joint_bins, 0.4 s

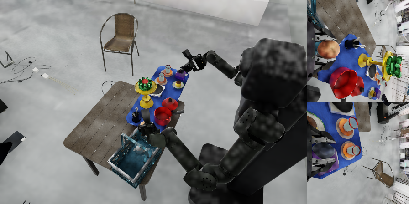R joints -2 -28 -16 -110 -53 67 -30, 499 -430 226, 70 -21 -68, -27 -96 2, 45. L joints -18 34 -20 -104 10 53 -43, 537 178 229, 48 -57 -67, -77 -64 0, 47. Camera 228 750 1192, 26 -60 -75, -92 -39 0

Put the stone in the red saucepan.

130 111 149 112 124 136 151 0 128 128 128 128 128 128 128 4
